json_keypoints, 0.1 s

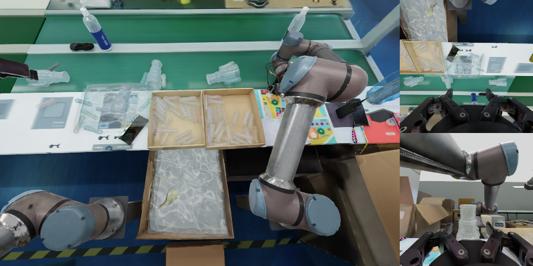R 462 -476 121, -99 0 13, 0 100 1, 87. L 374 442 423, 48 0 -88, 0 100 0, 88. Camera 77 0 755, 36 -3 -93, -4 -100 2
{"right": {"points": [581.3, -475.9, 105.6, 462.3, -529.6, 120.5, 462.3, -422.4, 121.3]}, "left": {"points": [315.8, 442.6, 527.8, 373.5, 496.3, 422.5, 373.8, 388.7, 422.8]}}

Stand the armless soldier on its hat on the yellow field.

{"right": {"points": [560.2, -477.1, 105.3, 441.0, -530.8, 119.8, 441.2, -423.2, 120.2]}}
